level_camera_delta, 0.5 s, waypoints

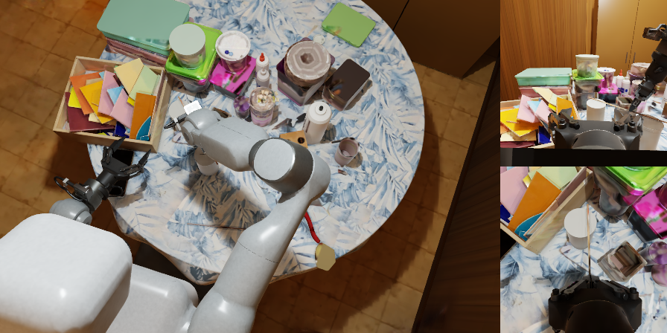R -156 1270 500, -14 95 29, 87 -3 50, 3. L -337 1193 446, 46 27 85, 88 -2 -47, 89. Camera 1391, 0 95 30, 100 0 0

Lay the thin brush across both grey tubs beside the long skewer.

R500502500500500500513
